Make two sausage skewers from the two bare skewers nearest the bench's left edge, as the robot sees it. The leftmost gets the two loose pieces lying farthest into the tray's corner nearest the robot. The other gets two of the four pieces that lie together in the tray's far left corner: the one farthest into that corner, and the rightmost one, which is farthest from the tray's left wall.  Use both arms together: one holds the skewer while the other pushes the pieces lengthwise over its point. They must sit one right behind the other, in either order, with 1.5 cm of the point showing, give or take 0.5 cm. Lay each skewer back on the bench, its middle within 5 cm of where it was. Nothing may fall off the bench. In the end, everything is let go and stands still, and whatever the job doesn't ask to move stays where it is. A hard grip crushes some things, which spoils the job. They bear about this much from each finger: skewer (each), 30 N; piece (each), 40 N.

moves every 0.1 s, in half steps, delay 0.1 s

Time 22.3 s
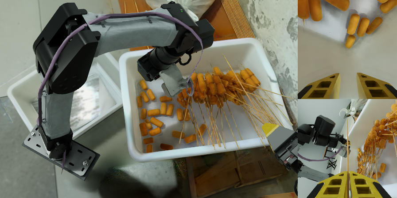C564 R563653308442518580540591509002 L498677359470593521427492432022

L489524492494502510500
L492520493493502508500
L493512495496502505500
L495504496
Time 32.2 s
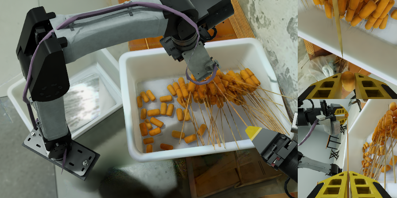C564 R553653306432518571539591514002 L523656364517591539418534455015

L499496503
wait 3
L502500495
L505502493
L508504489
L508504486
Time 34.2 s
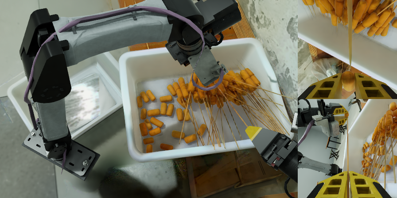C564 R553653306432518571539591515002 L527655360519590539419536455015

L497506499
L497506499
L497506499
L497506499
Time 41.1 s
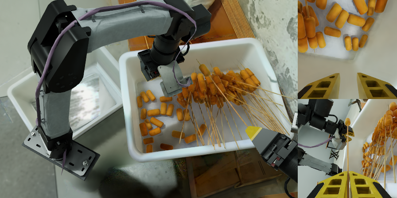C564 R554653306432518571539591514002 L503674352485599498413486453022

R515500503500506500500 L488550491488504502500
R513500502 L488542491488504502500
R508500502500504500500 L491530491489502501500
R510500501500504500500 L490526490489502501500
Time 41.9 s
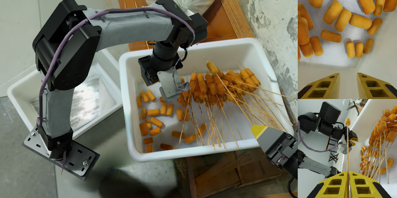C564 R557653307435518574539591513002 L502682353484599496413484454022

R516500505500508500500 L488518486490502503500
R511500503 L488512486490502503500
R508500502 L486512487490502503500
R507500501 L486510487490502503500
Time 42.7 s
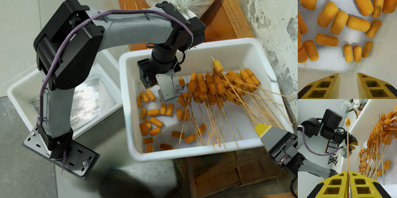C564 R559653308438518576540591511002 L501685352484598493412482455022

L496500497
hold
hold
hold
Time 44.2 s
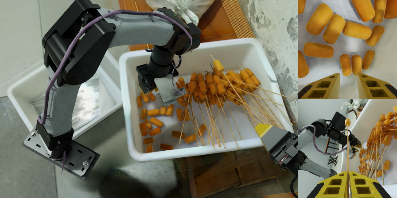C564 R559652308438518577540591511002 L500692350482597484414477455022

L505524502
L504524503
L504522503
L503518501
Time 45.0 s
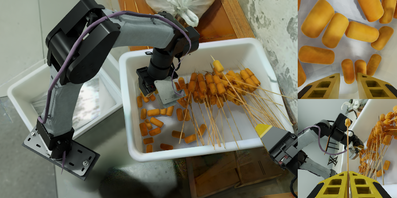C564 R559653308438518577540591511002 L500696350483597483414477455022

L503506501
hold
hold
L503500501
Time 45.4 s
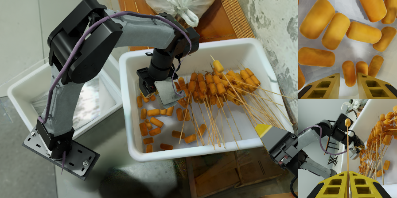C564 R559653308438518577540591511002 L500697350483597482414477455022

L503502501
L504504503
L505508502
L506510503
L506510503
L506508503
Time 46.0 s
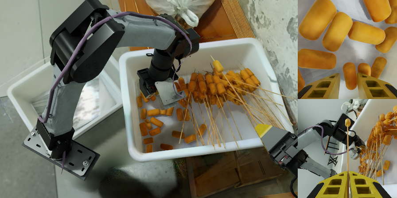C564 R559653308438518577540591511002 L501698350482597482414476455022

L506504503
L505502502
L505500502
L505500502
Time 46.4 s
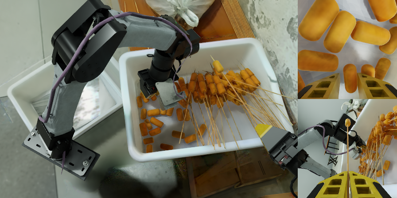C564 R559653308438518577540591511002 L501699351483597482414476455022

L505500502
L505500502
L505500502
L504500503
L504500503
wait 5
L500500500500500500495
L501500502500500500495
L500498500500500500491
L499498498498500501492
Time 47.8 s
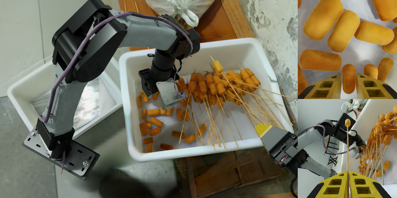C564 R559653308438518577540591511002 L502700351483597482414477455016

L496498497498500501493
L496498497498500501495
L496498497498500501495
L496498497498500501495
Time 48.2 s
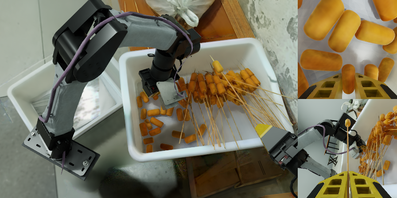C564 R559653308438518577540591511002 L502700351483597482414477455014

L498498497498500501506
L496498497
L496498497
hold
hold
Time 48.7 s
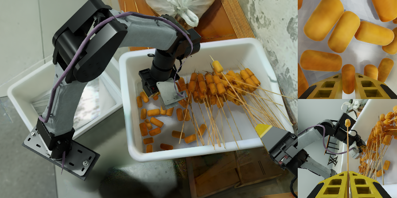C564 R559653308438518577540591511002 L502700351483597482414477455014

hold
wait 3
L501494502
L501488502
L505464504
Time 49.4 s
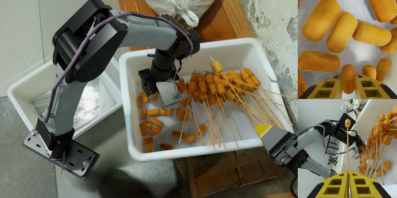C564 R559653308438518577540591511002 L501699351482597481414476456014

L507444508
L509420509503500496500
L507406508504498495500
L503408505503498494500
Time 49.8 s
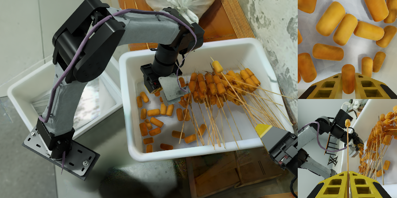C564 R559653308438518577540591511002 L503693352483597481414476456014

R497500499 L507402508507498487500
R495500498500498500500 L508400510508498482500
R495500498 L509406509508498482500
R486500496500494500500 L515404515512498473500
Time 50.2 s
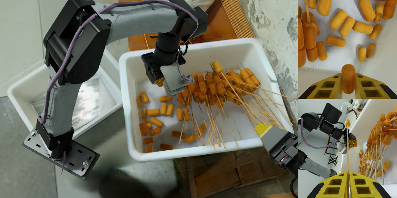C564 R559653308438518577540591511002 L505681354488598484413482455014

R481500495500492500500 L521404521516496466500
R478500494500492500500 L517420518514498467500
R476500493500490500500 L525416529516496463500
R473500492500488500500 L531418535518498458500
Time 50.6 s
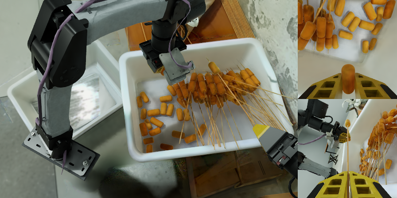C564 R557653307436518575540591512002 L507669356501599489412495453014

R478502494500490500500 L532434533516498463500
R481502495500492500500 L542442534518498462500
R486502496500494500500 L552448531520498462500
R486500496 L557452532520498462500
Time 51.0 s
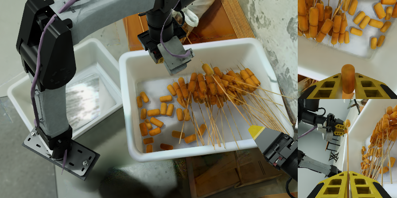C564 R555653307434518573539591514002 L510662360513599493413509452014

R489500497 L557456528519498464500
R492500498 L552462524518498467500
R495500498 L548466521516498471500
R495500498 L544470517515496473500
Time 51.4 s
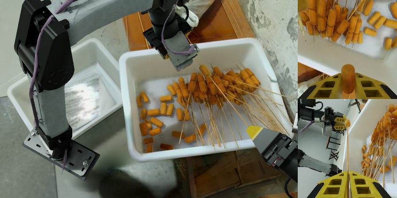C564 R554653306433518572539591514002 L515660362524597498414520453014

R495500498 L539472513511496475500
R496500500 L533474509511496478500
L532476508510496481500
L532476508510496481500
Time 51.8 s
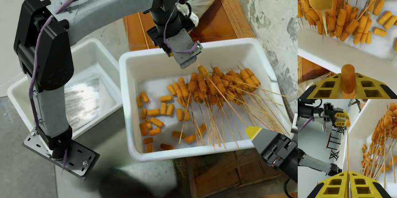C564 R553653306432518572539591514002 L518660364529596501416526453014

L531476506510496481500
L526476506508496482500
L521478504507496484500
L518476504508496486500
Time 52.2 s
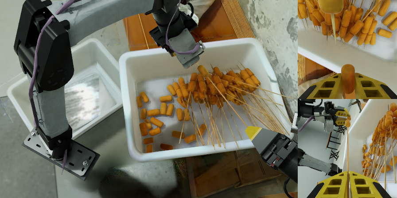C564 R553652306432517572539591515002 L520660364531595502417529453014

L515476503507496487500
L515476503507498487500
L514478504507496487500
L513480502507498487500
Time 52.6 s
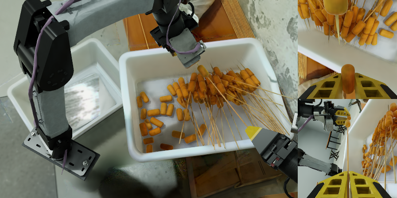C564 R553653306432517572539591515002 L521659365534594503418531453014

L510486501504498491500
L507492501
L504500503
hold
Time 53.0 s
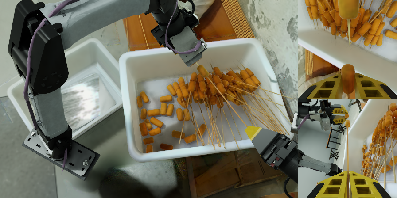C564 R553653306432518572539591515002 L523656365538592506420536452014

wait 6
L500504496
L500506491
L502508487
L505504484
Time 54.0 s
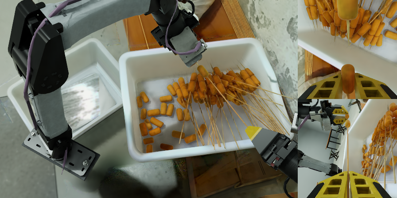C564 R553653306432518572539591514002 L522658364537593505419534452014

L507500484
L508494489
L507490492
L505486497
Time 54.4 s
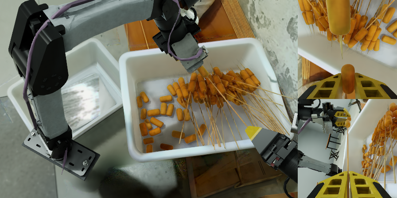C564 R553653306432518572539591514002 L524659361537593503419534453014

L503488501
L499488503
L499490503
L500490504
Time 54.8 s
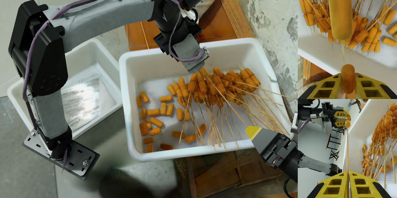C564 R553653306432518572539591514002 L524659361537593503419534452014

L500490504
L499492503
L499494503
L499496503
hold
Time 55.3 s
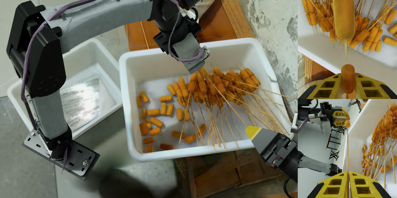C564 R553653306432518572539591514002 L524658361538592505419535452014

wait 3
L502500499
L503500496
L504500491
L507500487
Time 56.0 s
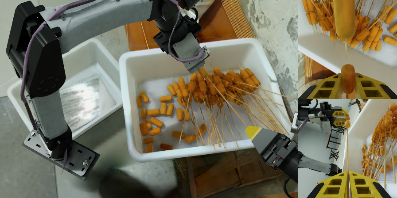C564 R553653306432518572539591514002 L524658361537593506419535452014

L509500483
L510498481
L513498474
L515496469
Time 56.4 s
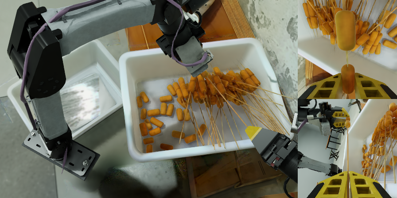C564 R553653306432518572539591514002 L526658358537593505419535453014

L517496465
L516498468
L511498478
L510500481
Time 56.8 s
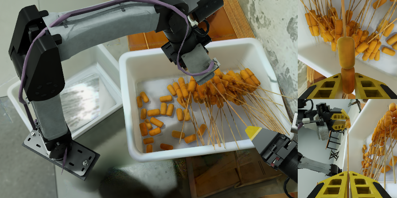C564 R553653306433518572539591514002 L529657353537593506419535454014

L510498481
L510498481
L510498481
L507498484
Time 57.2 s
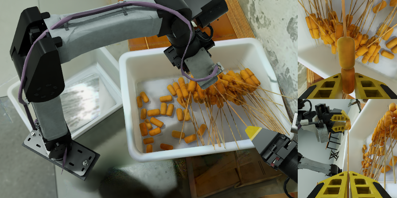C564 R553653306433518572539591514002 L530657350537593506419535453014

L507498484
L509498483
L508498486
L506498490
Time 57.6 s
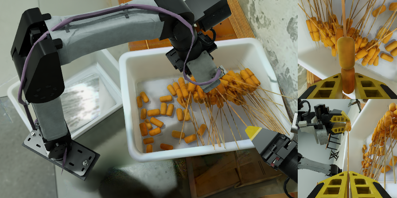C564 R553653306433518572539591514002 L531657348537593506419535453014

L503498494
L503498496
L501498497
hold
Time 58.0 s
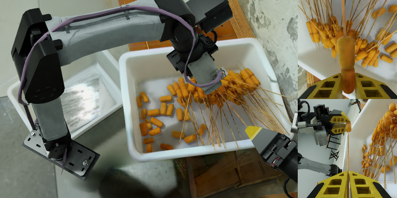C564 R553653306433518572539591514002 L532657347537593506419535453014

hold
hold
L503498496
L503498496
L504500495
L504500495
L503500496
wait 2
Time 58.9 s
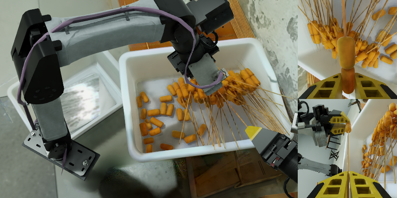C564 R553653306433518572539591514002 L532657346537593506419535453014

hold
hold
R500500500500500500531
R500500500500500500531
R500500500500500500518
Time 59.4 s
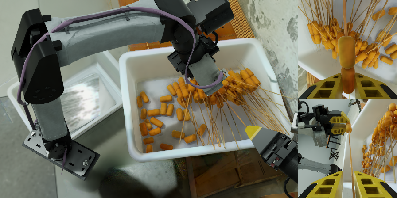C564 R553653306433518572539591514023 L532657346537593506419535453014

hold
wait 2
R503500494 L498498505498502501500
R505500488 L494498510496502500500
R513500474 L487494521490504499500
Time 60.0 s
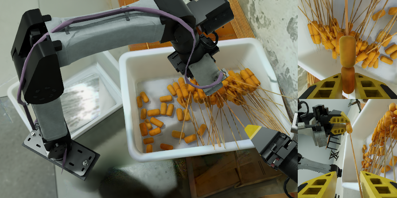C564 R553652306432517572539591515032 L532657346537593506419535453014

R519500460 L481492531483508498500
R525506450 L475488541480502497500
R519514444494494501500 L474488540477500497500
R509520451490492503500 L475498525476488497500
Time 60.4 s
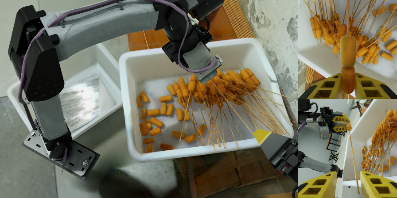C564 R558650302435516574541590517032 L529654352540592501421535449014

R500520459491490505500 L475508516475478500500
R493516472493490504500 L474510510476466502500
R494508481495492503500 L471508509478456501500
R495506487497494502500 L466506510478450501500
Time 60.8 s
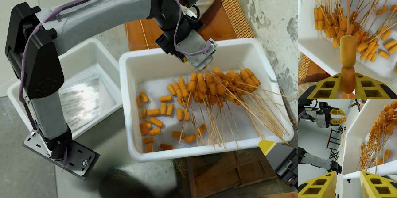C564 R559652297433517572540591515032 L525654356541591498429531437014

R497502490 L468496513480446497500
R499498494 L471490518483442494500
R499498494 L470492521484442493500
R500496496 L470494521485442494500
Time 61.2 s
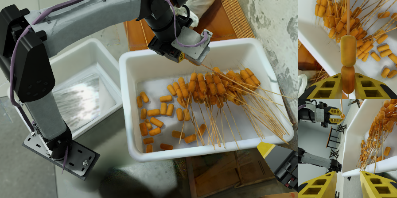C564 R559653296432518571539591514032 L519654357543590501450524417014

R499496498 L471496525485440494500
R499496498 L472496527485440494500
L470496528484440493500
L470496528486440492500
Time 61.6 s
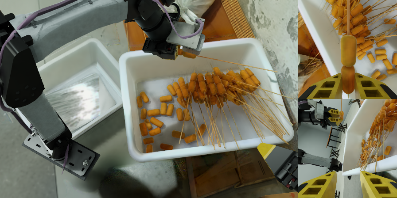C564 R558652296431518571539591515032 L515653359544590506476518405014

L470496528486440492500
L471494530486440492500
L472494532488440491500
L473494533489440492500
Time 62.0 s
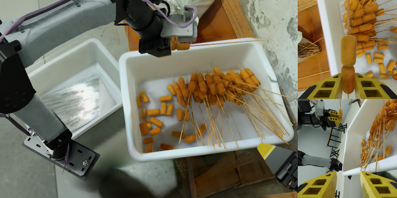C564 R558652296431517571539591515032 L511652361545589511501512401014

L473494533491440491500
L476490539493440492500
L477488540497438495500
L478488542497438495500
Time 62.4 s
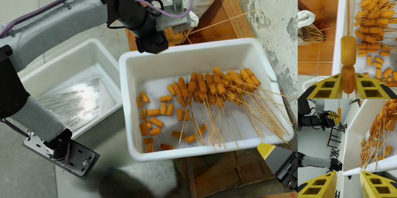C564 R558652296431517571539591515032 L507651364544588518528506404014

L476488543500436496500
L476486543501436493500
L474482544502436492500
L474482544504436491500
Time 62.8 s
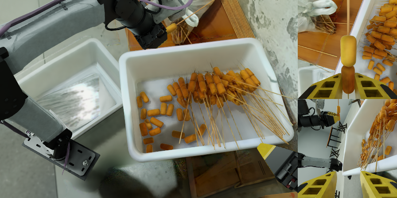C564 R558652296431517571539591515032 L504649368539587530557502418014

L474484544506436490500
L473484547505436488500
L473484547507438487500
L472488548505438488500
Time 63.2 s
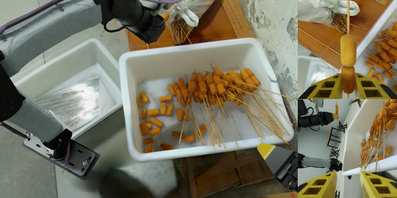C564 R558652296431517571539591515032 L501648372534586539578498437014

L471490551503438489500
L468496557500436491500
L468500561496436493500
L468506566494436494500
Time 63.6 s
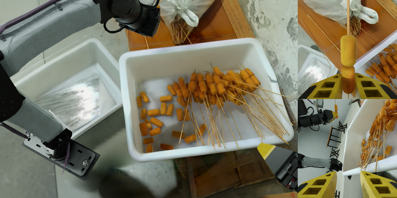C564 R558652296431517571539591515032 L498647376528585546590493458014

L468512566492438498500
L464514559491440500500
L467512552492446502500
L470512544494454501500
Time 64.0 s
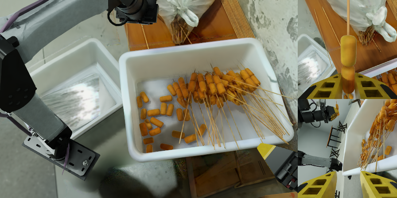C564 R558652296431517571539591515032 L495648384518586547598488485014

L475510532496468505500
L475510530498472505500
L477508529498474505500
L477508533498474505500
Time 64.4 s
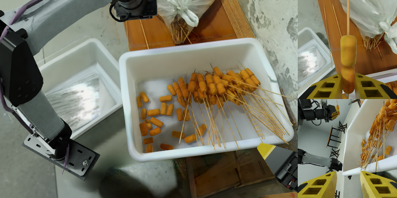C564 R558652296431517571538591515032 L493649387513587547599486501014

L477510533498474508500
L479508528499480507500
L480508525500482509500
L479508523500482509500
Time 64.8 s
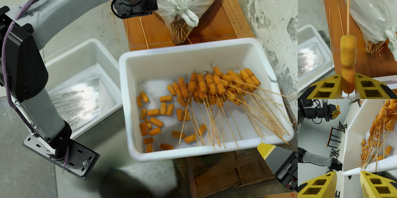C564 R558652296431517571538591515032 L492650389509588546598484510014

L481508524500484509500
L482508521500488509500
L483508519500490509500
L485506518500492509500
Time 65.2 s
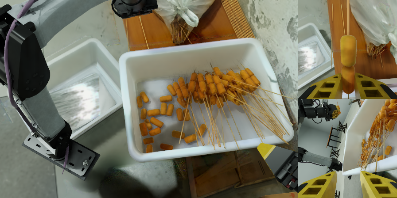C564 R558652296431517571538591515032 L492650390507588546598484514014

L485506518501494511500
L486504517501494511500
L487506514500496509500
L490504508501498506500
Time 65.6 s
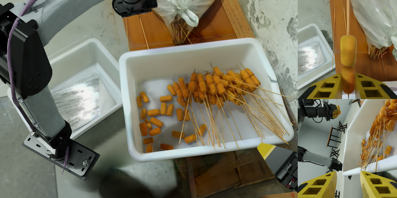C564 R558652296431517571538591515032 L491651392505588546598486517014

L493500504
hold
hold
hold
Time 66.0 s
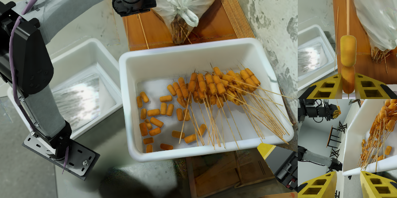C564 R558652296431517571539591515032 L489651392502588547598488518014

hold
L504516503496500497500
L506532503494500494500
L510562506489500488500
L516588505485502481500
L521604504481502478500
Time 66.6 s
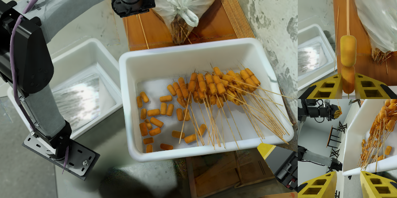C564 R558652296431517571539591515032 L489654393503589545597487519014

L527604508482504476500
L534598511483504473500
L535596510484504472500
L531572506488502475500
